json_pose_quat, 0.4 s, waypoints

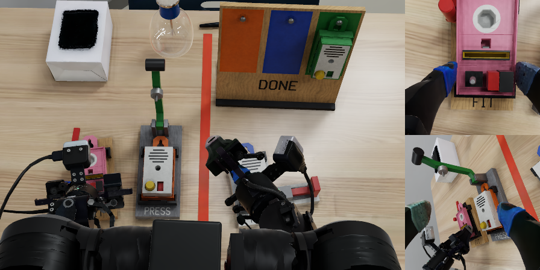R 252 -36 184, 76 42 -50, -25 -51 -82, 71. L 242 209 51, 55 8 -83, 15 -99 0, 60. Camera -99 -8 1012, 42 1 -91, 2 -100 0
{"right": {"position": [0.252, -0.036, 0.184], "rotation": [0.384, -0.808, 0.309, -0.323], "gripper": 0.071}, "left": {"position": [0.242, 0.209, 0.051], "rotation": [0.021, -0.954, -0.073, -0.291], "gripper": 0.060}}

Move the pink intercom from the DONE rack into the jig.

{"right": {"position": [0.253, -0.035, 0.184]}, "left": {"position": [0.241, 0.208, 0.038], "rotation": [0.019, -0.955, -0.072, -0.287], "gripper": 0.019}}
